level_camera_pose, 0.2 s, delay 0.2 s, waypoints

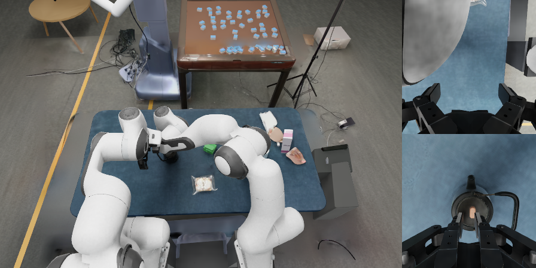R -175 1151 647, 0 100 -1, -79 0 -61, 18. L -245 952 477, -1 100 -2, 1 -2 -100, 85. Camera 1263, 0 84 54, 100 0 0
R456788412500600499421500439018 L439738369499600498501498400085

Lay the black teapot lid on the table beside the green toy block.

R455790411500600500420500439018
